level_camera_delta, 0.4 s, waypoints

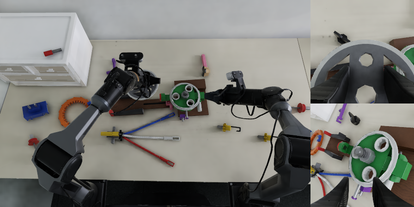R 175 828 362, -77 56 31, 64 66 39, 26. L -81 765 406, 18 86 48, 98 -13 -12, 38. Camera 989, -4 93 37, 100 4 0

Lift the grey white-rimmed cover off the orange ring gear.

R500500500500500500501 L578486514506530507462
